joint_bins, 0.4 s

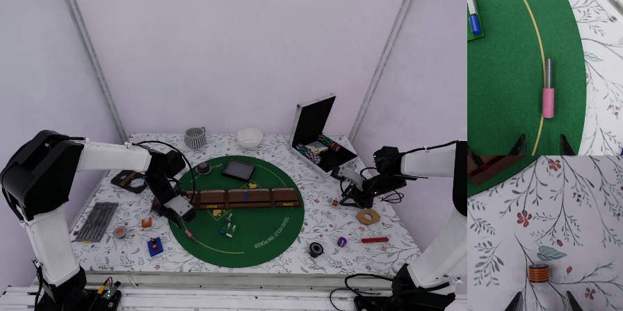R joints -10 98 53 -34 -29 -66, 328 -374 39, 26 44 -86, 86 -50 1, 36. L joints -31 107 67 -54 28 101, 228 177 37, -28 -37 -88, -76 65 -3, 28. Camera -167 -1 655, 76 2 -65, 2 -100 0

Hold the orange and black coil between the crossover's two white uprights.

128 128 128 128 128 128 94 128 129 129 126 129 129 73
